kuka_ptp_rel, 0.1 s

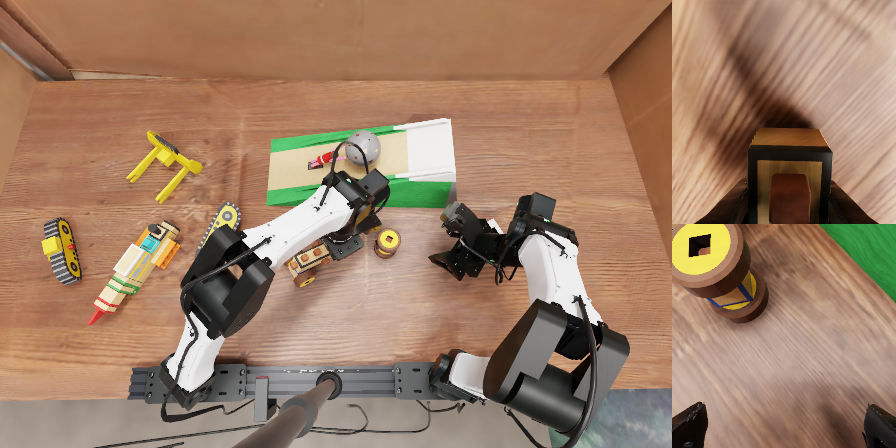R joints -25 89 50 -52 -38 -76, 265 -261 82, 28 54 -79, 79 -60 -13, 70. L joints -46 128 99 -69 -2 12, 281 -31 35, -7 10 -99, -85 -52 1, 32. Camera 53 -33 850, 33 0 -95, -1 -100 0

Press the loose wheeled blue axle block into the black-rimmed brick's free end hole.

R: PTP_REL {A1 -0.65, A2 -0.38, A3 -2.50, A4 2.27, A5 -2.96, A6 -2.51}
R: GRIP(70.9)
L: GRIP(0.0)
